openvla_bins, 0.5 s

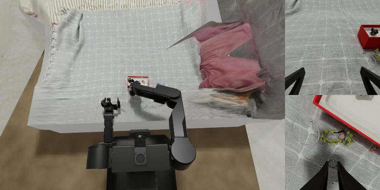R -67 -15 1282, -7 33 94, 87 -44 22, 16. L -252 31 1238, -2 -74 67, 100 -1 2, 99. Camera 1235, 1 -38 -93

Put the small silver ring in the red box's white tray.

135 83 124 155 86 92 35 128 128 128 128 128 128 252
